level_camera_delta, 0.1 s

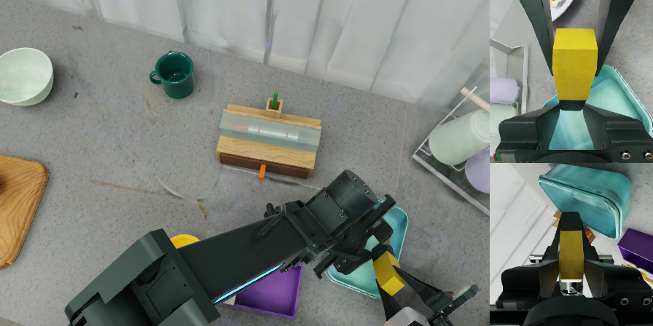R 221 643 82, -45 29 85, -62 58 -53, 32. L 225 698 140, 70 72 -3, -62 57 -54, 32. Camera 780, 0 92 39, 100 0 0

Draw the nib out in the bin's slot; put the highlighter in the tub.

R496496500503497500468 L493510507502496504468
